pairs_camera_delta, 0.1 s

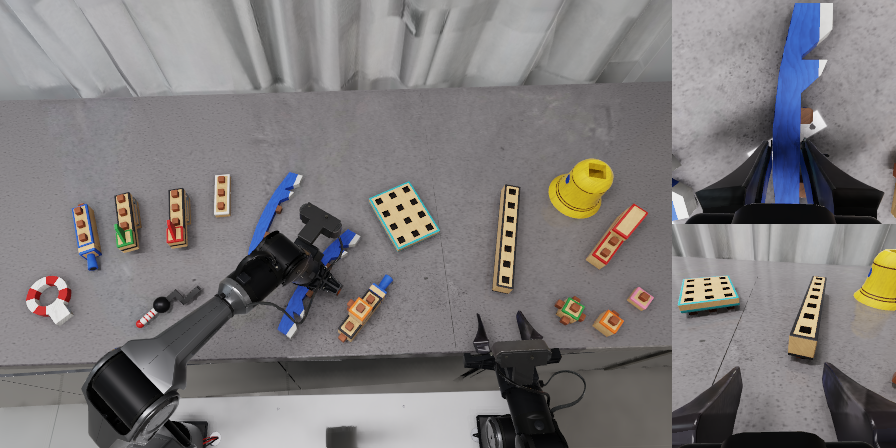R 293 173 842, -1 -73 68, 100 -7 -6, 66. L -47 96 909, 16 21 96, 84 49 -25, 23. Camera 888, -2 -42 -91

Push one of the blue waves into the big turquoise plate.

R: position x=+0 y=-26 z=-23 rotation rx=-5.9 ry=+0.5 rz=+0.9 grip=-34 | L: position x=+11 y=-23 z=-36 rotation rx=-1.1 ry=+1.9 rz=-4.7 grip=-23
